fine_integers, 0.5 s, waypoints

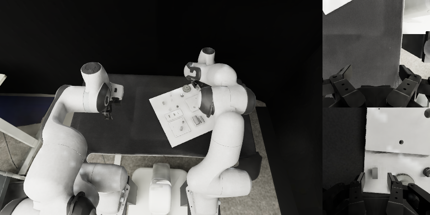R 681 -262 64, 0 0 -100, -50 87 0, 42. L 329 243 318, 1 0 -100, -100 0 -1, 85. Camera -122 -15 1177, 48 1 -88, 3 -100 1
68120,-26245,6415,-8045,30364,-32,4183,32891,24269,31794,-22127,22198,-159,8495

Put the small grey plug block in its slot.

68452,-26415,4083,-8243,30298,-42,4157,32894,24266,31795,-22127,22196,-160,8499
